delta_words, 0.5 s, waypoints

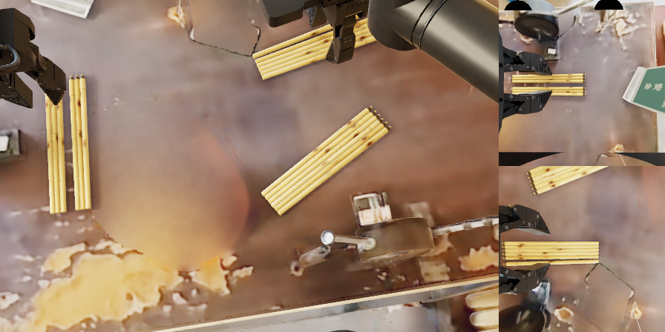R 117 815 474, -3 100 7, -36 -8 93, 57. L -304 747 346, 0 100 0, 99 0 13, 31. Camera 857, -1 95 30, 100 1 0

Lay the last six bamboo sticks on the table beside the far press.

R left 2 up 56 near 17 tipaway 0 open 1 L right 0 tipaway 0 open 1
